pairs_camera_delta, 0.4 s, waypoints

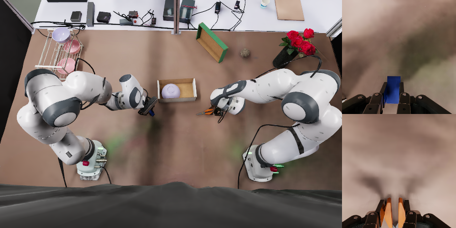R 281 -21 1278, -30 38 88, 25 92 -31, 35. L -134 -8 1246, 30 52 80, -66 72 -23, 22. Camera 1219, -1 -32 -95

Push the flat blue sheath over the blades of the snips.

R: position x=+5 y=+4 z=+5 rotation rx=-0.2 ry=+0.5 rz=-0.3 grip=-35 | L: position x=+74 y=+1 z=-7 rotation rx=-0.9 ry=-4.7 rz=-14.1 grip=-21
